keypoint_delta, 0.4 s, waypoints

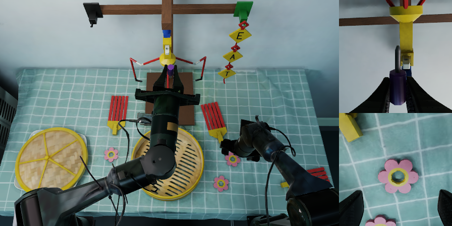R 226 878 239, 0 100 0, 97 0 -23, 73. L -4 501 336, 10 1 100, -99 -5 10, 14. Camera 949, -1 91 41, 100 1 0

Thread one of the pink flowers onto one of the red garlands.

R500500500496500502505500499 L497495499514499498486497501
